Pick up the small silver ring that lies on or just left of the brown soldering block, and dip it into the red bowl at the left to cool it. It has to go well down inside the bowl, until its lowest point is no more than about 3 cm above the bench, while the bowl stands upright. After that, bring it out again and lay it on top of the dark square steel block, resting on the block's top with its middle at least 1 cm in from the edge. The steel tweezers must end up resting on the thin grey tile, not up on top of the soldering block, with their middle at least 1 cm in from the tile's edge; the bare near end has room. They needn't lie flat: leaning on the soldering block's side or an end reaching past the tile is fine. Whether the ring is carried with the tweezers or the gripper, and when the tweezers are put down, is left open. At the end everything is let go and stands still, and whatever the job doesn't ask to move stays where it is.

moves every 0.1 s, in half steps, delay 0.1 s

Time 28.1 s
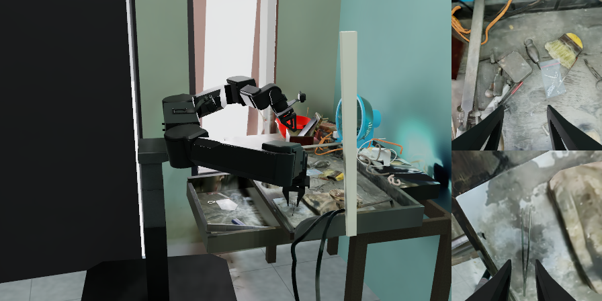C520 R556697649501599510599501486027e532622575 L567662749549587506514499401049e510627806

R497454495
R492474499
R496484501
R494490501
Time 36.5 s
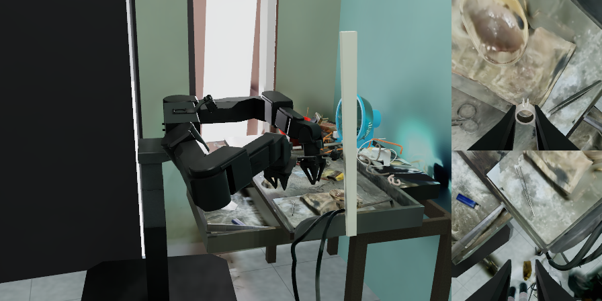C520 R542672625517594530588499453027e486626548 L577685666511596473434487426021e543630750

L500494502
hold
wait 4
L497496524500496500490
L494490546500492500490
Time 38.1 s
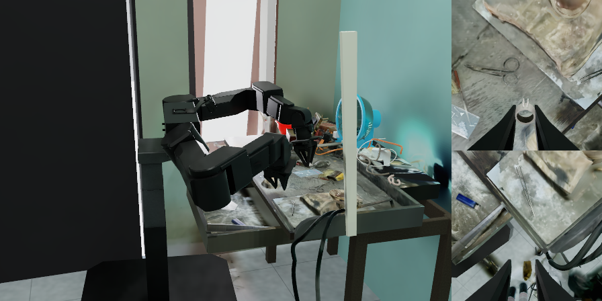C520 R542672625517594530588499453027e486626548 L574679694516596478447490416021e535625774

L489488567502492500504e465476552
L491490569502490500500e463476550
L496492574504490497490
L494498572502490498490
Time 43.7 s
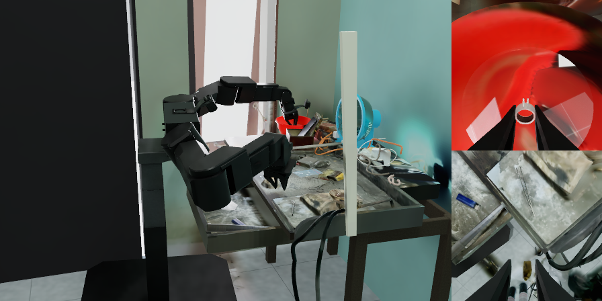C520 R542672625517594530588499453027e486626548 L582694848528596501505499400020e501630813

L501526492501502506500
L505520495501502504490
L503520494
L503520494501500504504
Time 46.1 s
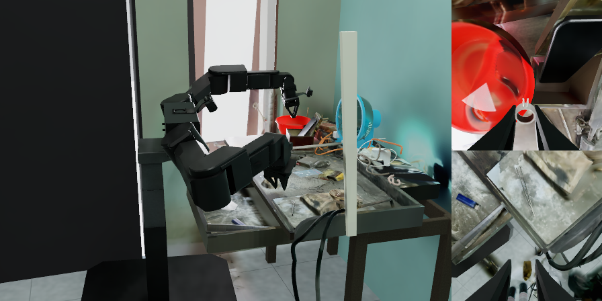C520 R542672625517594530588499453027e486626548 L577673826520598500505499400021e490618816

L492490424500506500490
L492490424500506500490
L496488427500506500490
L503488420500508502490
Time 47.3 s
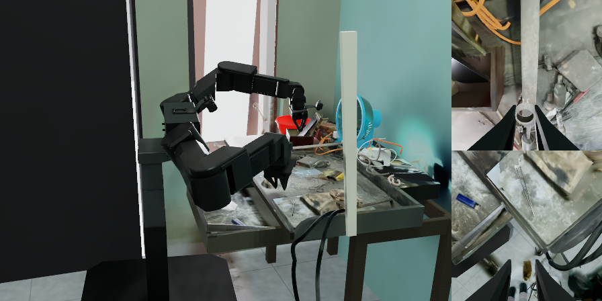C520 R542672625517594530588499453027e486626548 L580676785513599500501500400021e501613808

L513512415499508504490e546486462
L515510415499508504490e548486456
L513508421503508504504
L513524433
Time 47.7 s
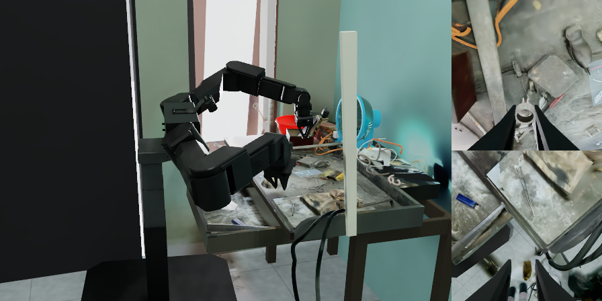C520 R542672625517594530588499453027e486626548 L583679770510600500499500400021e510612801

L508546443500506502490
L501554450499504506490
L501530464497504504504
L501522474
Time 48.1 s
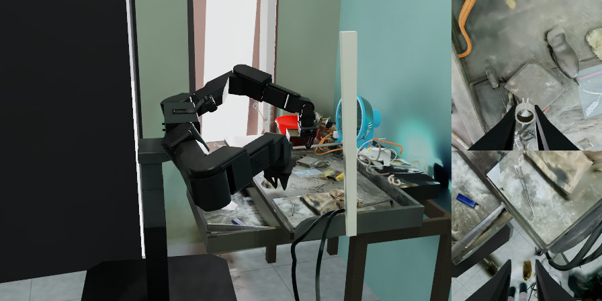C520 R542672625517594530588499453027e486626548 L585688761508600500497501400021e516615796

L504524486498500498490
L500530486
L500524486500502500504
L502514486
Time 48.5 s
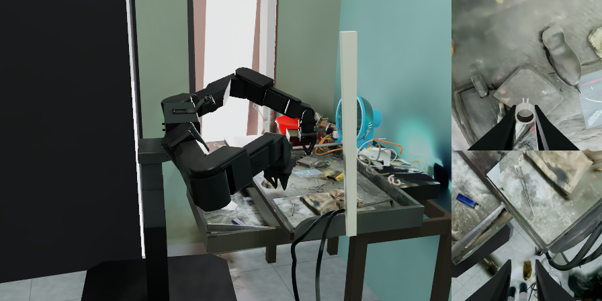C520 R542672625517594530588499453027e486626548 L585694760508600500497500400020e518618796

L502510488500502500490
L501510490
L501512490500502500504
L501512492
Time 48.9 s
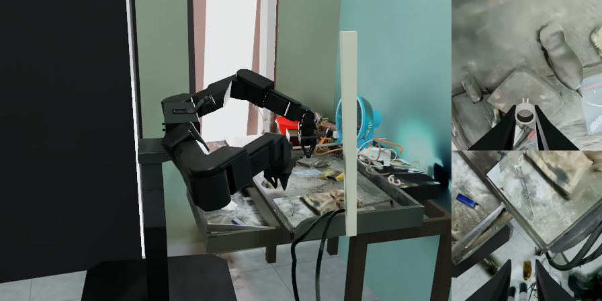C520 R542672625517594530588499453027e486626548 L585696759508600499497500400020e519619795

L501512492500502500490
L501506492
L503500492500502500504
L503496492
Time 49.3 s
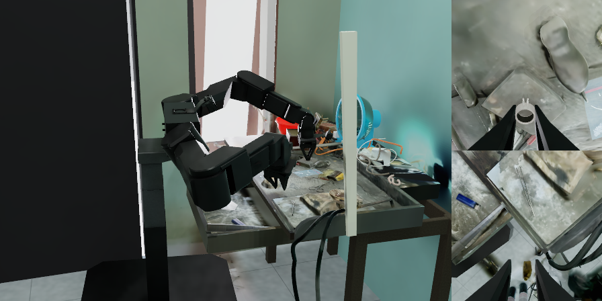C520 R542672625517594530588499453027e486626548 L585699759508600499497499400020e520620795

L503496492500502498490
L505496493
L503498492500502498504
L503498494
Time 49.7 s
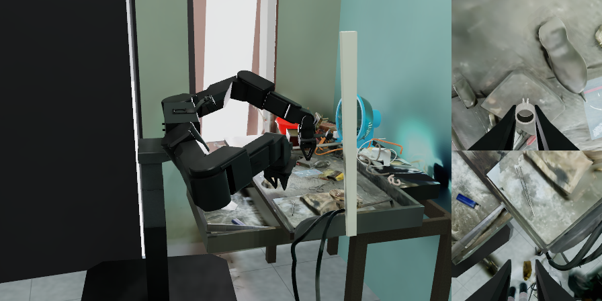C520 R542672625517594530588499453027e486626548 L585699758508600499496499400020e520620795

L500498498500500500490
hold
L502498498500500500504
L500498498500500500516
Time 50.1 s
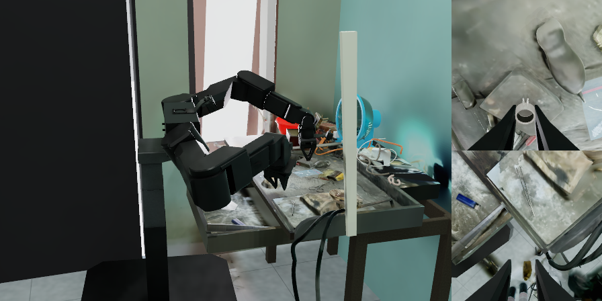C520 R542672625517594530588499453027e486626548 L585699758508600499496500400020e520620795

L500498498500500500515
L500498500500500500510
hold
hold
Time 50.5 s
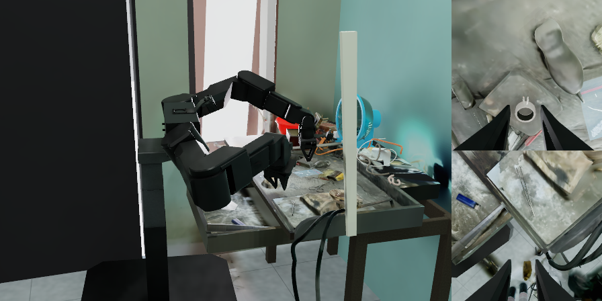C520 R542672625517594530588499453027e486626548 L585699758508600499496500400034e520620795

hold
L500482500
L500462500
L494434499499500492500
L488406498500500484500
L470404496499502480500
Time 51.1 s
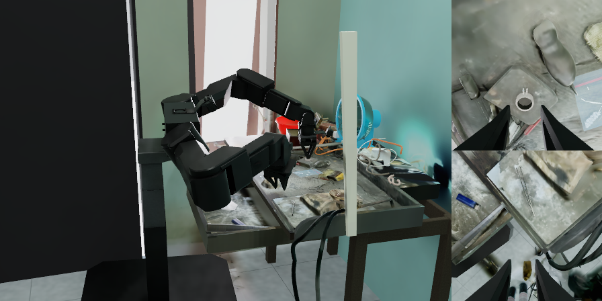C520 R542672625517594530588499453027e486626548 L584692757509600500496500400034e519618795

L459418503497500477500
L459442503496502483500e448486541
L468454500498502488500e460492531
L484472502499500494500
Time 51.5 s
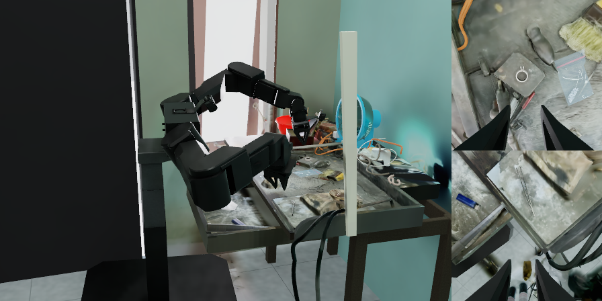C520 R542672625517594530588499453027e486626548 L579679756522598499496500400034e511612801

L491482505
L499486510
L499488510
L499488510
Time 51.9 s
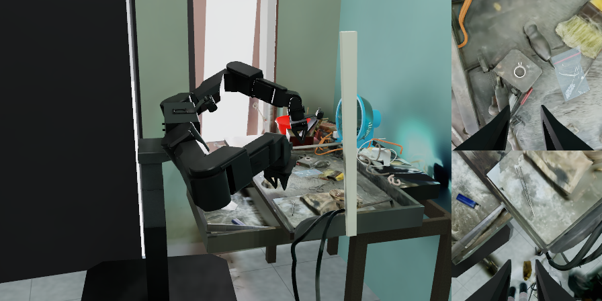C520 R542672625517594530588499453027e486626548 L577678755522597499495500400034e509612802

L499490510
L497494506
hold
hold
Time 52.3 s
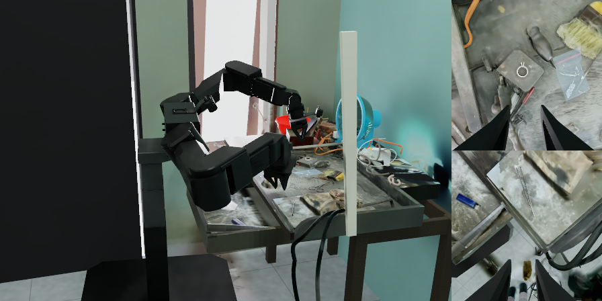C520 R542672625517594530588499453027e486626548 L577676756524597499496500400034e508611802

hold
hold
hold
hold
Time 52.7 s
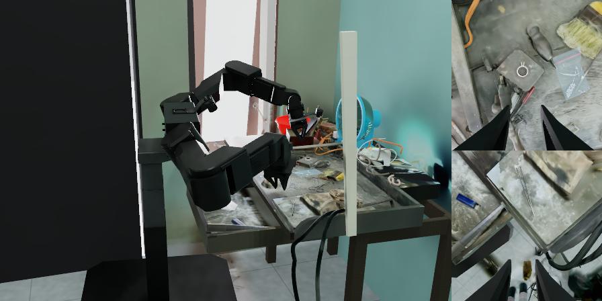C520 R542672625517594530588499453027e486626548 L577676756524597499496500400034e508611802

hold
hold
hold
hold
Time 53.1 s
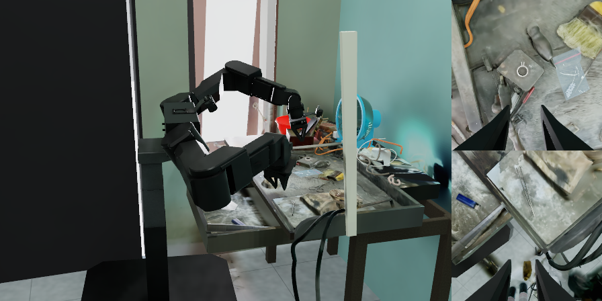C520 R542672625517594530588499453027e486626548 L577676756524597499496500400034e508611802

hold
hold
hold
hold
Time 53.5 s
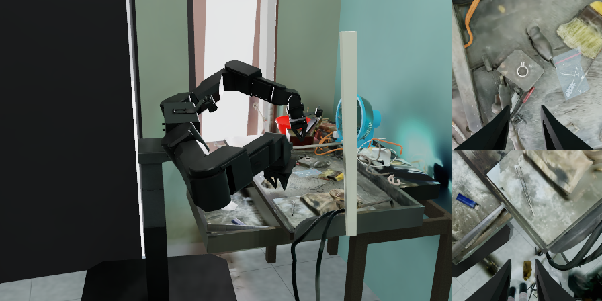C520 R542672625517594530588499453027e486626548 L577676756524597499496500400034e508611802

done
